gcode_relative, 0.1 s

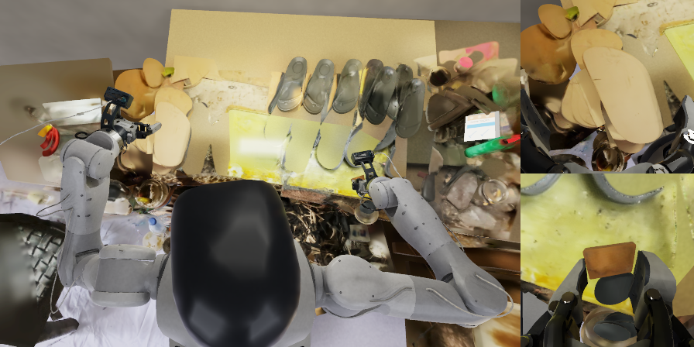R 358 -395 19, 41 9 -91, 24 -97 1, 43. L 455 337 259, 79 -22 -57, -29 -96 -4, 126. Camera 20 -45 1132, 30 1 -95, 5 -100 0

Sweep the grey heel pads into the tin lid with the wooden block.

T1 G91 G1 X-12.1 Y-6.3 Z0.0 A0.0 B0.2 C-0.6 S27.9
